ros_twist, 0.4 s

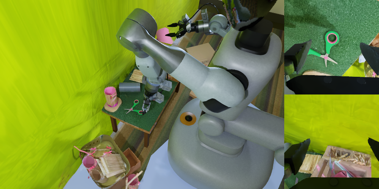R 420 -325 288, 92 27 -28, 28 -96 1, 92. L 348 103 55, 19 7 -98, -35 94 0, 80. Camera 21 735 1042, 30 -56 -77, -88 -47 0

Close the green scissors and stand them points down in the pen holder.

right_twist: {linear: {x: 0.000, y: 0.000, z: 0.000}, angular: {x: 0.00, y: 0.00, z: 0.00}}
right_gripper: {position: 0.092}
left_twist: {linear: {x: 0.046, y: -0.029, z: -0.006}, angular: {x: -0.08, y: 0.13, z: 0.57}}
left_gripper: {position: 0.079}
